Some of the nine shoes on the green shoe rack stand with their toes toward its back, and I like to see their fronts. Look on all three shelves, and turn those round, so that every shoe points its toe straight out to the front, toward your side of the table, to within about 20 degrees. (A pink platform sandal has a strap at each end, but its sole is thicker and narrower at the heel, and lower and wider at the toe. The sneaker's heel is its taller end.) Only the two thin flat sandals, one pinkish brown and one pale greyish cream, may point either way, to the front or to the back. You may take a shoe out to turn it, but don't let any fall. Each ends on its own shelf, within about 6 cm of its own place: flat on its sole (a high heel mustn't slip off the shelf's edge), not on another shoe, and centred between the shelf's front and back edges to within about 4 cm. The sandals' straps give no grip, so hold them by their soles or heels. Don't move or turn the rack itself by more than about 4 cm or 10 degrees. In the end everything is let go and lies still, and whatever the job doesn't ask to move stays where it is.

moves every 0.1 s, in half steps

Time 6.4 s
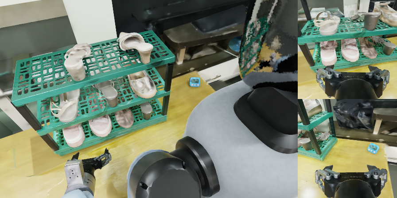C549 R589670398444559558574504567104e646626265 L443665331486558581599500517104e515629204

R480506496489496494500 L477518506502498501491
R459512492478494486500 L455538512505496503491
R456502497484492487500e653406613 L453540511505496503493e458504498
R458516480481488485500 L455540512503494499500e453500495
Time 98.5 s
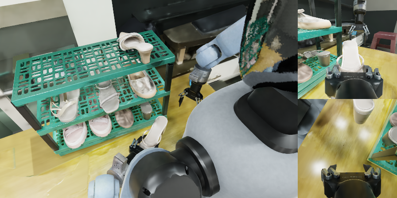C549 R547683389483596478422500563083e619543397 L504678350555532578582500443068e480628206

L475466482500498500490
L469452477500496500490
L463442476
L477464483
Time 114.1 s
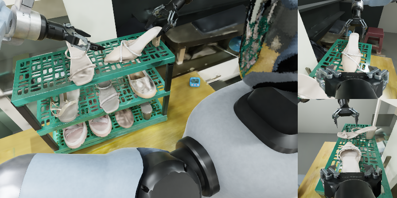C549 R501589421430557457448501585087e623544396 L456585393565556551562500422103e420552265

R560430545500512504500
R563432547499518506500
R566434542498518508500
R563436538498520508500
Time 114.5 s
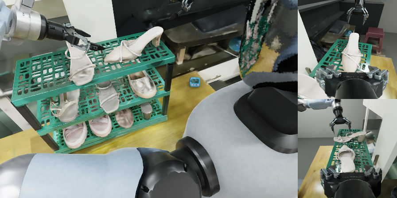C549 R512578429424554463457500590087e632543392 L456585393565556551562500422103e420552265

R540462523498512504500
R511486506
hold
hold
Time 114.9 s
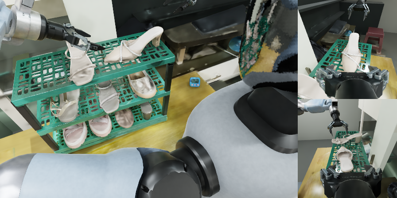C549 R517573432421552467461500592087e636543390 L456585393565556551562500422103e420552266

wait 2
L518516517500506500500
L539530532500510500500
L538534531499510502500
L536532530499510502500
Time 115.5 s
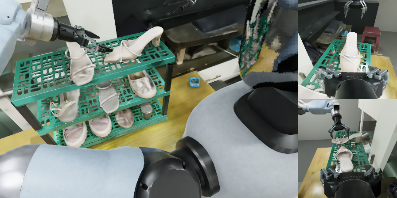C549 R517573432421552467461500592087e636543390 L462589397568556547557500418103e420551271

L541534538500510500500
L539532532500508500500
L537536529
L540540531
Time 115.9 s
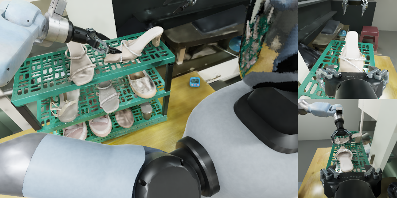C549 R517573432421552467461501592087e635543390 L470596405570556545554501416103e420551280

L542538523
L538534518
L531528519
L526522511
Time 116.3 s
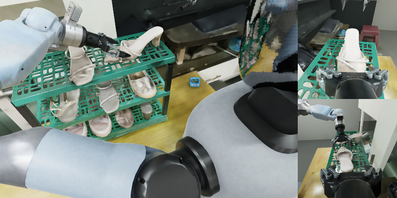C549 R517573432421552467461501592087e635543390 L477602408570556544553500415103e421551284

L518516509
L517514511
L512510507499502502460
L506504501499502502460
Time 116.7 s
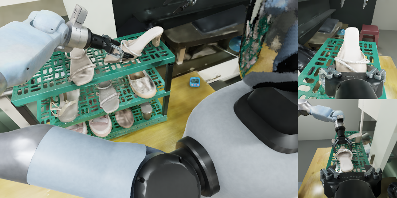C549 R517573432421552467461501592087e635543390 L480604410570556543553500415092e421551287

L499500502500500500460
L498500504500500500460
L498500504500500500460
L498500504500500500460
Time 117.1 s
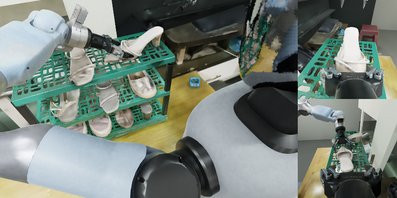C549 R517573432421552467461501592087e635543390 L479604410571556543552500415089e421551287

L499480502
L499460502
L501464503
L501478503
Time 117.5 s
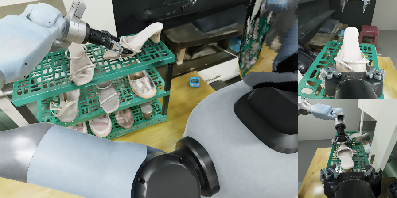C549 R517573432421552467461501592087e635543390 L479600410570556543552500415089e421550287

L503494499
L502494501
L502494501
L502494501
L500496500
hold
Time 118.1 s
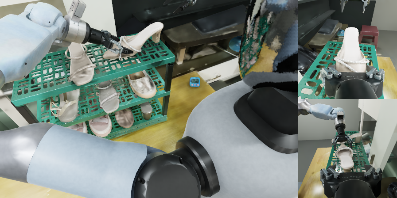C549 R517573432421552467461501592087e635543390 L479600410571556543552500415089e421550286

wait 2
L503498499500484500490
L504496497500468500490
L511496488500464500490
L516496486500464500490
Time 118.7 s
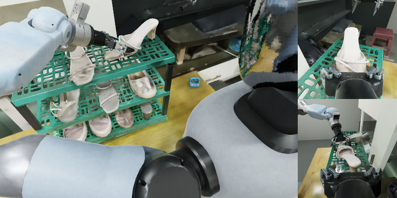C549 R517573432421552467461501592087e635543390 L478599411558556559571500430089e420551277

L516498486500464500490
L516498486502464501490
L518500487502466501490
L519500490499466502490e508478481
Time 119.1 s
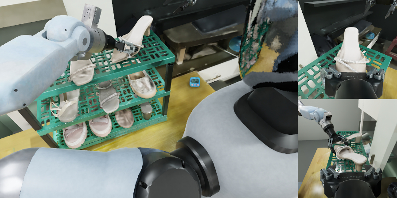C549 R517573432421552467461501592087e635543390 L480599410540556573588499453089e420553270

L516500491499464502490e511466492
L515500492501464503490
L515506492499466502490
L517506493499466502490
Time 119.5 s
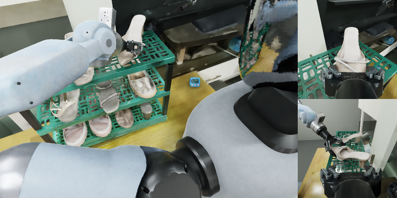C549 R517573432421552467461501592087e635543390 L481599409517556581598499480089e422546272

L518502496501464503490
L518502496501464503490
L517502498501466503490
L514502499501466503490
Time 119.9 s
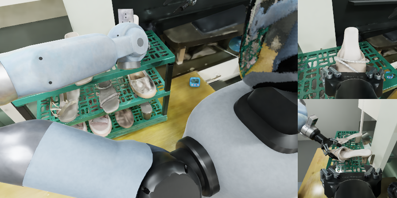C549 R517573432421552467461501592087e635543390 L482599409493556582600499509089e426538284

L515502501501464503490
L514504503499464502490
L512510504499478502490
L504512505502492501490
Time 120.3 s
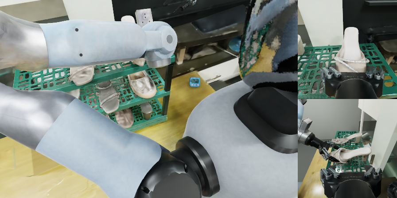C549 R517573432421552467461501592087e635543390 L485600409477556579596500528089e434530298

L497516501500494500490
L498516499
L500512500e496514516
L497510501e493518512
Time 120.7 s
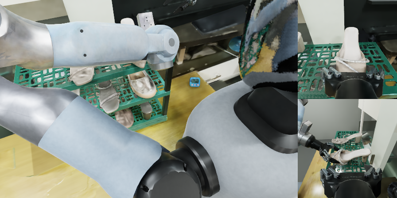C549 R517573432421552467461501592087e635543390 L485602409475556579595500531089e435531301

L497512501
L497512501
L498508499500498500515
L498504499500498500515
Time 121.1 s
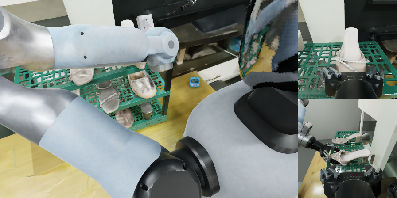C549 R517573432421552467461501592087e635543390 L485604410475556579595499531094e434532302

L500502500501500503513
L498504499
L496506498
L497506496
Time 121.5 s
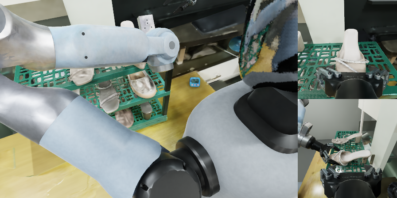C549 R517573432421552467461501592087e636543390 L485604410474556579595500531103e434532303

L499504497
hold
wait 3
R509528491505498496505 L504488488
R517556482507494490505 L508476477
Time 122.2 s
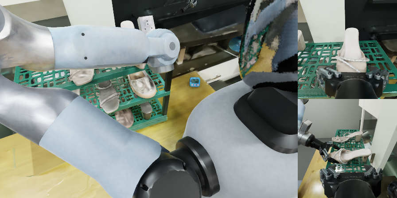C549 R518577431423555467460500592089e636543390 L485603408474556578595501532103e434532302

R521570477509492487500 L513464471
R511542483506496492500 L509474482
R513540484504496493500 L508476486505506503500
R519554481507492490500 L507474483509508505500
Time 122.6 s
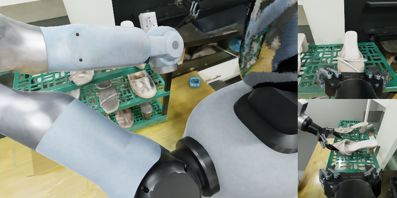C549 R521587428429562467457498590091e638544389 L486598404475554580596501530103e434531298

R524568476508492489500 L510472481511510506500
R515548481505494491500 L509480487506508506500
R515546481505494491500 L506488494510510507500
R518558478507492490500 L502488501513514509500
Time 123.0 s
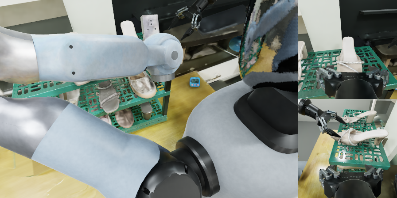C549 R525599424435568467453498588091e640545388 L488594402478546586597504523103e432531293

R523568474507490488500 L501498498512516511500
R515548481505494491500 L501498498510512507500
R513546480504494493500 L503502495506512506500
R517558477506492492500 L502498496510518507500
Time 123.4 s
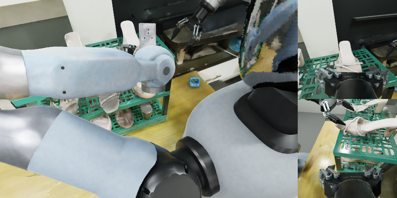C549 R528610420442574467448498585091e641546388 L488593402485538591599509513103e429534288

R517570473506492489500e502494496 L501498494509520509500
R512550477505494491500e497490496 L499504493504512505500
R512546477506492492500 L502500492504514505483
R510554476506490492500 L504498488505520507483
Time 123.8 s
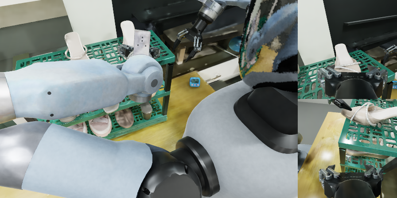C549 R531619417447578467445497583091e641545388 L489592402494533594599513502099e425539280

R514568469506490489500 L499500486505520507487
R510550476504494493500 L498500490503514504500
R509548475504494493500 L497504485501514503500
R513558475506492492500 L501502478503520504500
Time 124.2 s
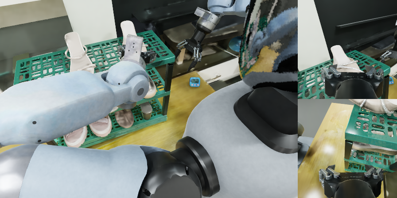C549 R534632412455583468440498580091e641546388 L489593398507531595598517487086e422547267

R515570467506490489500 L496504473501522503500
R510548473504494493500 L496502482499516502500
R510548473504494493500 L493502476497514501500
R513558475506492492500 L496506464497520501500
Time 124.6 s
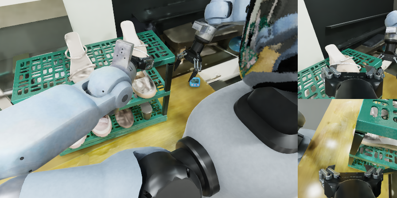C549 R536643408461587470436498577091e640547389 L490594392520532592594519473086e421558252

R515570467506490489500 L495506459496520500500
R510548473504494493500 L493504471497514501500
R511546474504494493500 L498506470496514498500
R514558474506492492500 L506518455492518498500
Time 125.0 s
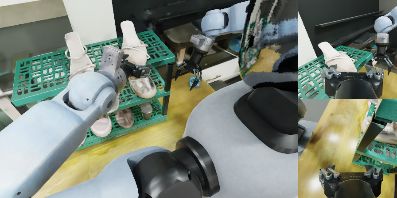C549 R539654404468590472432499574091e638548391 L491597384533536587590517459086e423572239

R517568464506490492500 L505518448492520498500
R511548472503492495500 L503510465495512497500
R511546472503494495500 L506518472496510495500
R512556473506492492500 L521534461493516496500
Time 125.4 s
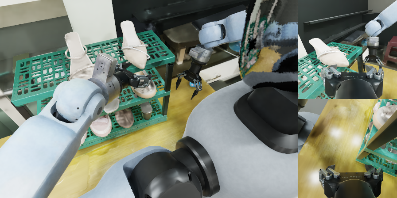C549 R541665399473593474429499570091e635549393 L494602376543539581584514448086e427583231

R519568460506490492500 L524546454488516493500
R512546470505492496500e493518510 L516532470492510494500
R514544469503492495500 L509542480495508493500
R515552472506492494500 L508560481493510492500
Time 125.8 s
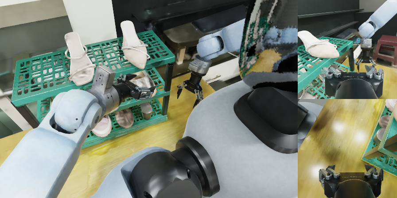C549 R544676394479595477425500566091e633552395 L497610369552541575580508440086e430588227

R520564463506490492500 L504574480490510488500
R515542472503494495500 L500550487493506492500
R506514485 L490552497495500493500
L487560502498496492500
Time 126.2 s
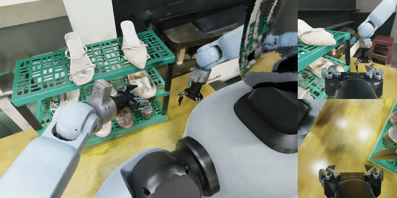C549 R547683389483596478423501564091e630554397 L497621368557540572578502438086e430588226

L484578500495496493500
L488556501496498495500
L488558501496494495500
L489566503500492496500
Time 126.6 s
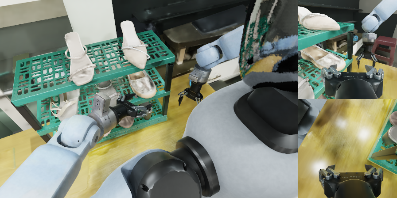C549 R547683390483596478423501564091e630554397 L495633369555538574580498441086e429585227

L489582499498490495500
L490562497497494496500
L496562495496492498500
L494568503498488499500
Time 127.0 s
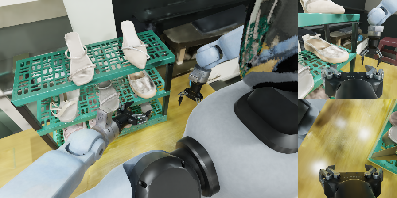C549 R547683389483596478423501564091e630554397 L493643369552536578584497445086e426580233

L497584496496490498500
L497564494496494500500
L498566495496492500500
L497568505500488500500
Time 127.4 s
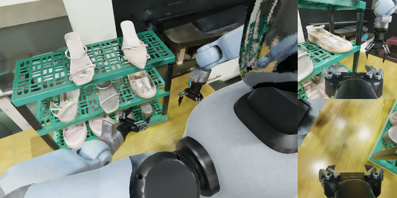C549 R547683389483596478423501564091e630554397 L492657370545535582588496453086e419571253

L504584502497488501500
L503562499497492501500
L505560503497492501500e495540552
L501566512499486502500e496556559
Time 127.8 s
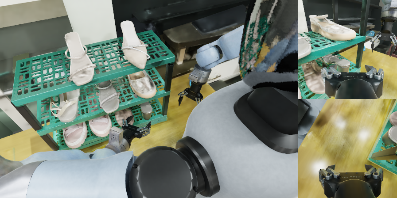C549 R547683389483596478423501564091e630554397 L492670372537536585592497461086e416575270

L506572510499486502500
L508556506499490502500
L508546506499492502500
L505540507499492502500
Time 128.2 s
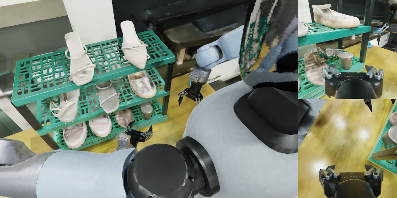C549 R547683389483596478423501564091e630554397 L493681373530537588595498469086e416585281

L507536508499494502500
L505528507501494503500
L503522506
L504518505500496500500
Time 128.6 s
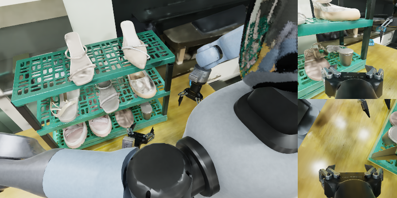C549 R547683389483596478423501564091e630554397 L494686374526538589596499473086e418591287

L501514507e506510531
L504512505e506506531
L500514504499498502500
L497512505
